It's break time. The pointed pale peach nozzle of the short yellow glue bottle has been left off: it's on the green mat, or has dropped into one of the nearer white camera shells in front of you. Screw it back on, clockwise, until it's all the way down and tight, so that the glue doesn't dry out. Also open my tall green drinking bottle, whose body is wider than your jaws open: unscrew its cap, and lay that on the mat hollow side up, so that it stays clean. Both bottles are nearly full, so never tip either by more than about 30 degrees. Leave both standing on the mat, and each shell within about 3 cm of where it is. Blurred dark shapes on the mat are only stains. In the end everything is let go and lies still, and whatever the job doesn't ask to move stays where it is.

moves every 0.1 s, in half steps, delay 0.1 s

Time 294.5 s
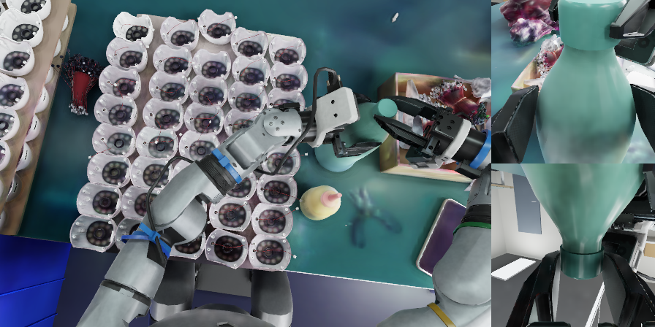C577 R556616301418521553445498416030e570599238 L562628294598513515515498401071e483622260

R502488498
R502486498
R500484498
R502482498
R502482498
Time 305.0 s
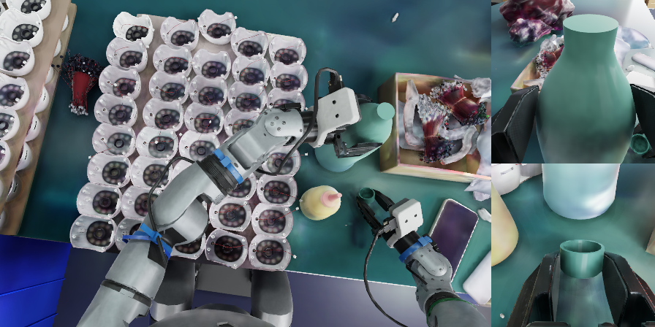C577 R569671275452541578586505551030e578617217 L562628294598513514515499401071e483621260

R502502500
R502504500
R502506502
R498508502
R498508500
R500506500
R500506502
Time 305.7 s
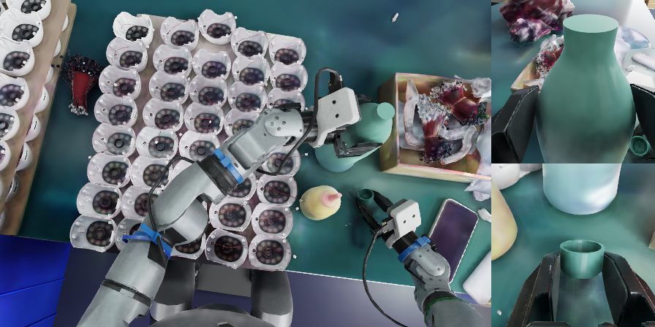C577 R569672275452541577586505551030e578618217 L562628294598513514515499401071e483621260

R500508502
R502506502
R502506502
R502506502
R500506502e497514490
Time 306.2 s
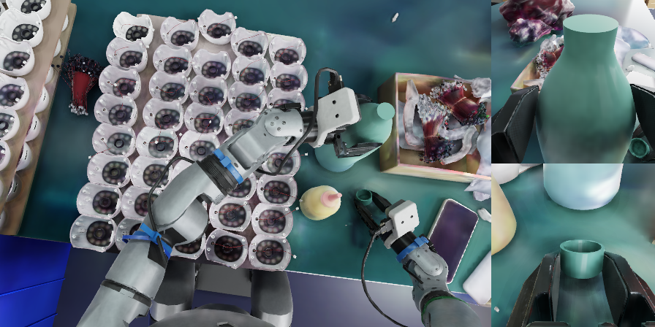C577 R568674274451541577585504552030e578620217 L562628294598513514515499401071e483621260

R502506504e499514490
R500508502
R498510504
R498512498
R498516498
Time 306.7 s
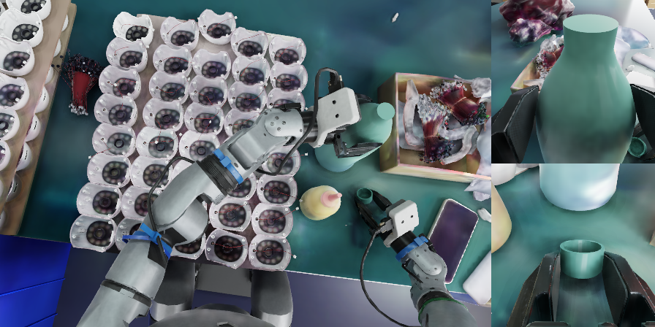C577 R569674275452539578586504551030e577622216 L562628294598513514515499401071e483621260

R500500500500500500490
R500500500
R498502496
hold
hold
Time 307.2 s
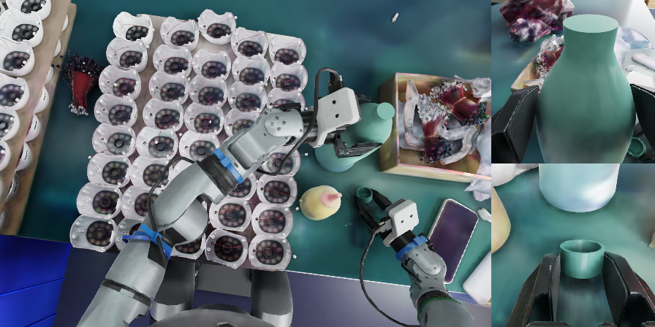C577 R569674276452539578586503551030e577622216 L562628294598513514515499401071e483621260

R500504498500500500531 L500500500500500500514
R500504498500500500531 L500500500500500500512
R500502500500500500522 L500500500500500500509
R498500502500500500505 L500492498
L500490498
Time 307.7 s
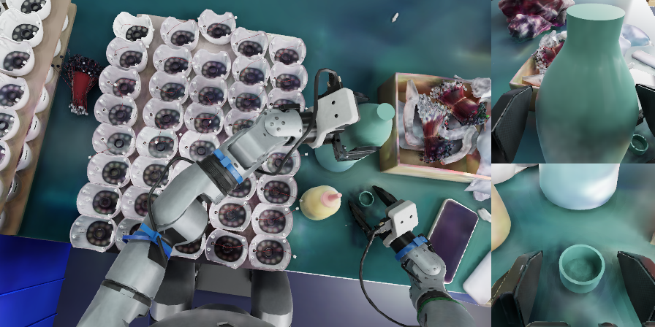C577 R569675275452539578586503551059e577622216 L562630294598515515515497401081e483622260

L502490498
L500496500
R502488498 L492492501
R503476492 L484486497
R507468489 L478484496
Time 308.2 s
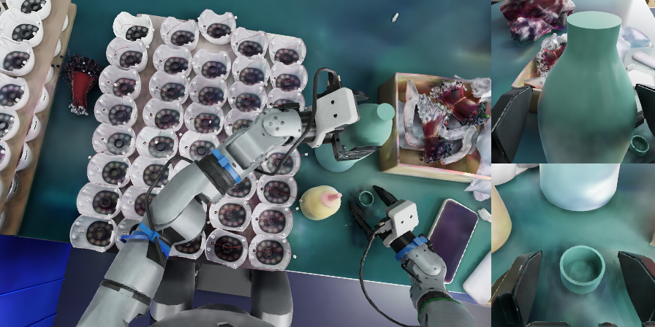C577 R569674275452539578586503551060e578621216 L561628294598514515515499401081e482622260

R505470490 L479484492
R501480492 L487486491
R503480494 L485488493
R501480494 L485488493
R505476494 L484486495
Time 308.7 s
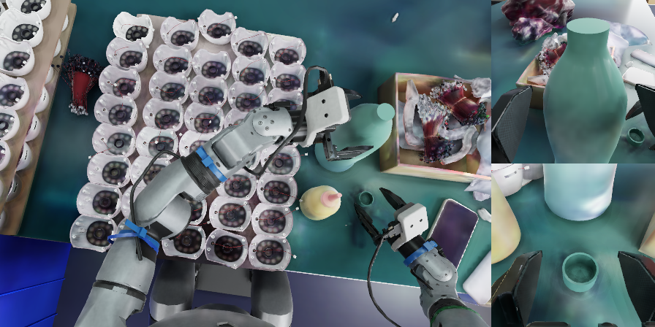C577 R570668273452539578586503551060e579616214 L557626293598515515515500401081e477623262

R503478494 L486486497
R504480496 L486488497
R504480496 L486488497
R504482496 L488488497
R504486498 L490490499
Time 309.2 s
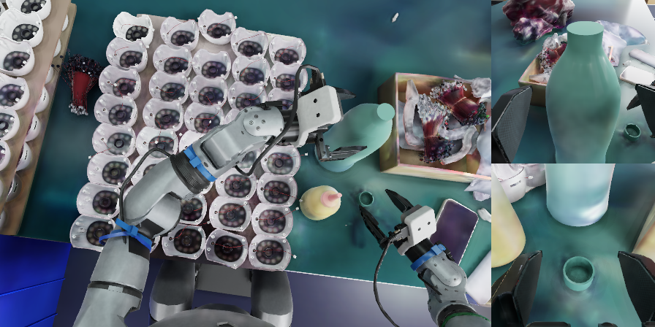C577 R571664272452540578586503551060e579612213 L554625293598515514515500401081e473624263

R502488500 L490492499
R504486500 L490492501
R504484500 L490490501
R504486500 L490490501
R504486502 L490492501
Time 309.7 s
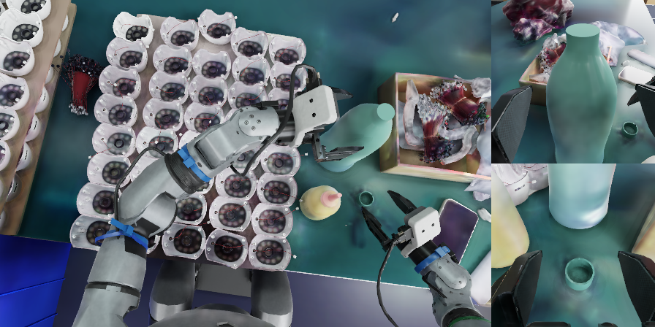C577 R571662271451540578585503552060e580609212 L552624292598515514514500401081e471624263

R504486502 L490492501
R504486502 L492492501
R504488502 L492492501
R506488501 L492492501
R506488501 L490492501
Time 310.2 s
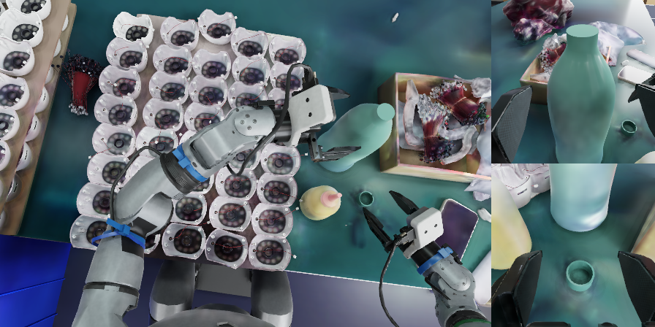C577 R571660270451540577585503552060e580608212 L551623292598515514514500401081e470624263

R506486501 L490490501
R506486501 L490490501
R506486501 L490492501
R504488502 L492492501
R504490502 L494494501
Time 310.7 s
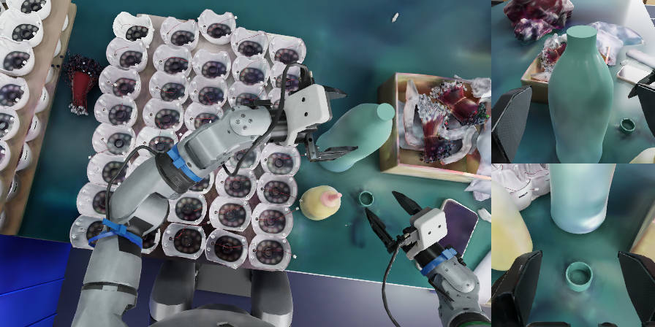C577 R571658270451540577585503552060e579606211 L549622292598515514514500401081e469624263

R504492504 L496494502
R504494504 L496494502
R506494503 L496494504
R506494503 L496494502
R504496502 L496496502
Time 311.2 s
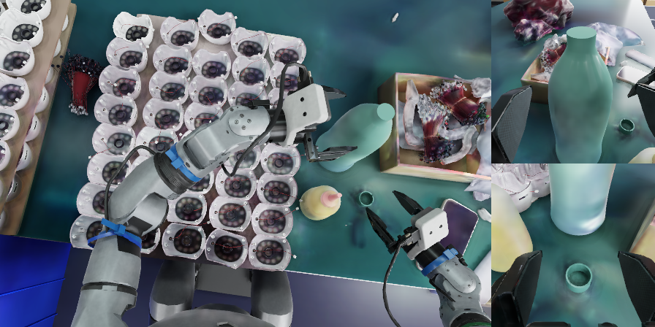C577 R571658270451540578585503552060e579606211 L549622292598515514514500401081e468624263

hold
hold
hold
hold
hold
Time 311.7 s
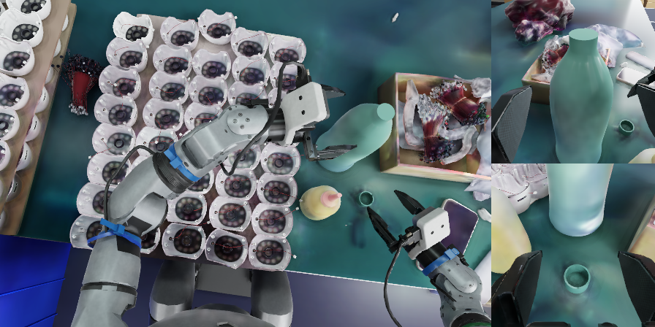C577 R572657270452540578586503552060e579605211 L549621292598514514515499401081e468624263

hold
hold
hold
hold
hold
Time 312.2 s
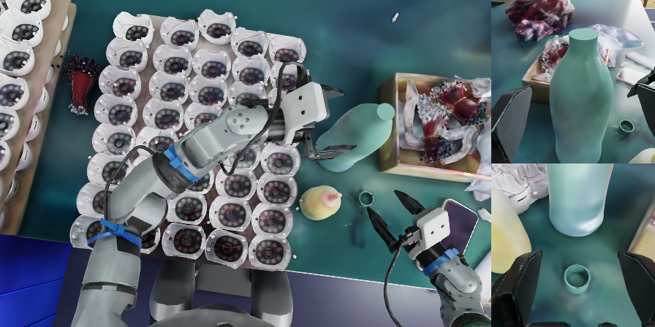C577 R571657270452539578586503552060e579605211 L549621292598514514515499401081e468624263

hold
hold
hold
hold
hold
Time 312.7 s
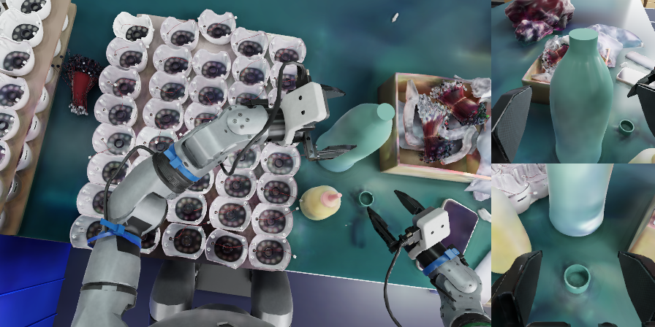C577 R571657270452540578586503552060e579605211 L549621292598514514515499401081e468624263

done
